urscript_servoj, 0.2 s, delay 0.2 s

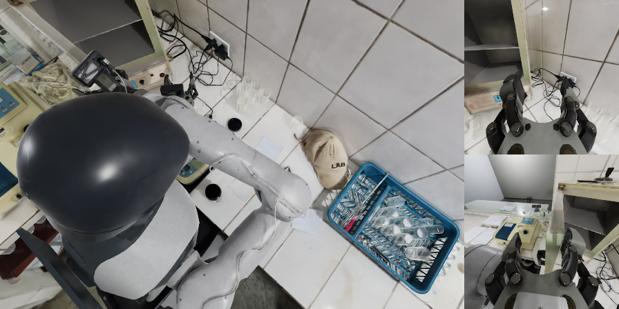R joints 15 -88 19 -105 12 4 20, 164 293 519, -22 97 -1, 97 22 -1, 83. L joints 89 -99 -64 -122 153 55 -43, 401 283 300, 62 75 23, 77 -64 0, 70. Camera 123 -211 1016, 24 22 -94, 67 -74 0
servoj([0.2701, -1.5443, 0.3390, -1.8324, 0.2119, 0.0648, 0.3406]) # right
rq_move(79) # right
servoj([1.5462, -1.7363, -1.1239, -2.1341, 2.6627, 0.9626, -0.7524]) # left
rq_move(107) # left

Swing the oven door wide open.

servoj([0.2854, -1.6027, 0.3566, -1.9146, 0.2311, 0.1424, 0.3240]) # right
rq_move(81) # right
